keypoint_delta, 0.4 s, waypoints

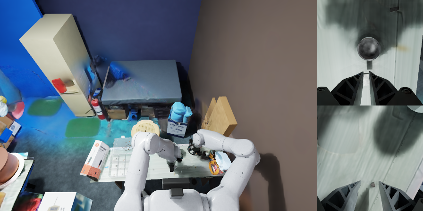R 271 1210 504, -9 100 1, -42 -5 91, 23. L 86 1224 400, -1 100 0, 2 0 -100, 7. Camera 1257, 0 78 63, 100 0 0

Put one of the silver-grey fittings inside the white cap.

R501496506511499506509501494 L514492497501499507504499493
